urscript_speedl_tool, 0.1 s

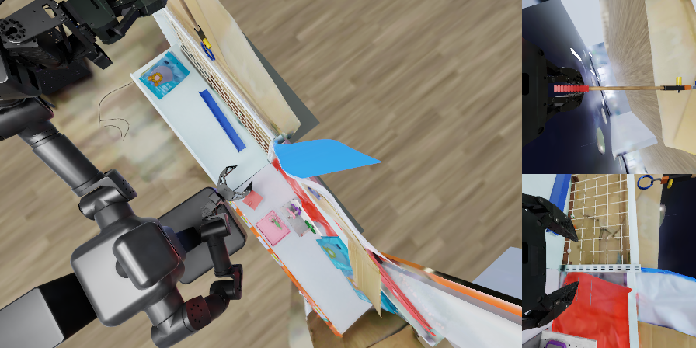R -60 1004 135, 68 9 73, 73 0 -68, 95. L -183 366 415, 76 11 64, -59 -31 75, 16. Camera 1194, 0 99 12, 100 0 0

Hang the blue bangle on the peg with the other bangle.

speedl(in_tool([0.005, 0.000, 0.003, 0.00, 0.00, 0.00]), a=5) # right
rq_move(0) # right
speedl(in_tool([-0.020, -0.006, -0.062, -0.01, -0.11, -0.03]), a=5) # left
rq_move(255) # left
